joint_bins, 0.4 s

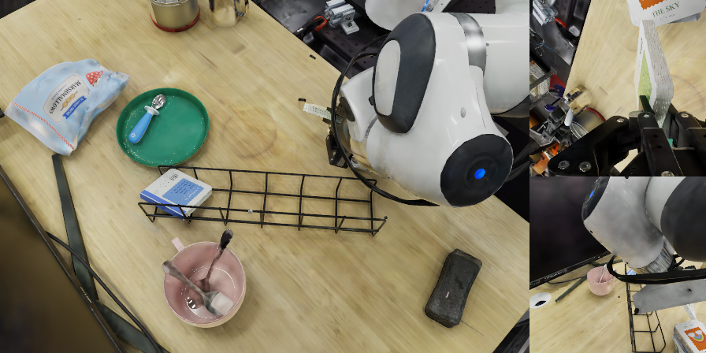R joints -3 27 42 -107 -34 84 108, 422 175 176, -27 -64 -72, 71 37 -59, 12. Camera 774 402 757, -30 -34 -89, -75 66 0

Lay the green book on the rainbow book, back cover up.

126 145 120 145 164 110 152 1
